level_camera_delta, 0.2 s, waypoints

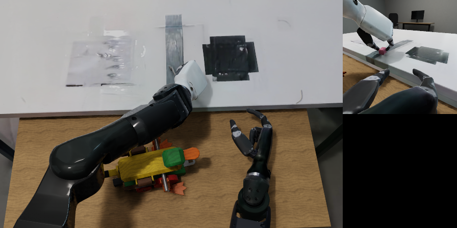R 178 872 393, -58 14 80, 81 0 59, 45, tips 0 96 172, 1 158 187, -13 98 116, -31 103 119, -51 105 116. L 29 886 484, -18 96 21, 79 1 61, 23, tips 37 93 173, 37 135 183, 37 94 119, 53 96 115, 70 102 112. Camera 905, 0 91 42, 100 0 0

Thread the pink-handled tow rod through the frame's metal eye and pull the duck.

R500500500500500500497t500500500i500500500 L509490502503498498477t500500500m500500500l500500500
